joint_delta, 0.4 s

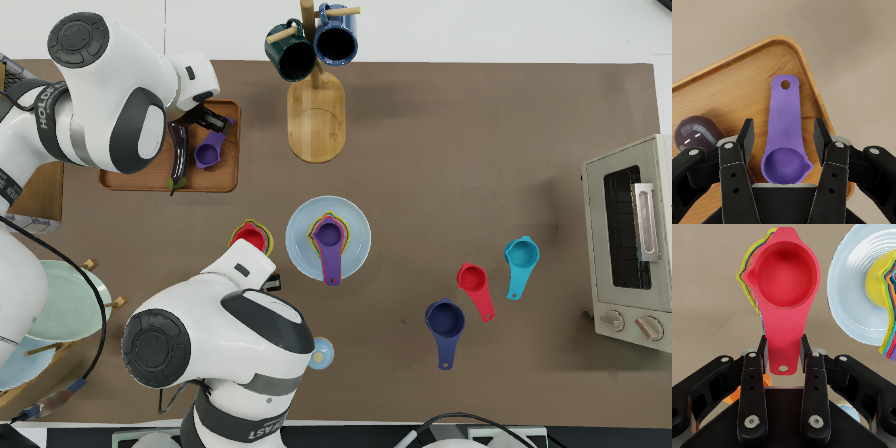R joints 36 30 21 -88 -21 120 60, 435 153 105, 15 1 -99, 10 -99 1, 34. L joints -11 38 -7 -78 2 126 12, 752 254 67, 13 -6 -99, -43 -90 0, 54. Camera 461 -5 753, 11 0 -99, 0 -100 0

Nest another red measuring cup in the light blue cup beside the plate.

R513518492524498494503466 L500500500500500500500499
